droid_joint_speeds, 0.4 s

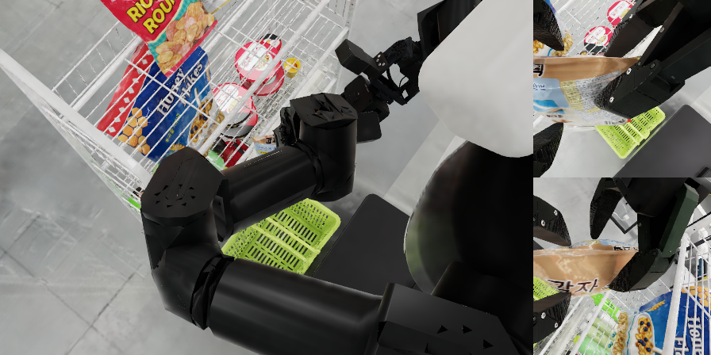R joints 18 -39 17 -123 -34 44 22, 298 -71 -25, 33 71 -63, 68 -64 -36, 59. L joints -78 15 -120 -119 4 63 -36, 329 -30 -26, 23 -11 -97, -67 70 -24, 87. Camera 137 309 988, 18 -26 -95, -81 -58 0

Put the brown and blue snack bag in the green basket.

[-0.01, 0.01, 0.03, 0.09, 0.05, -0.09, 0.04, 0.80, -0.05, 0.04, 0.00, -0.05, 0.00, -0.01, -0.02, 0.00]
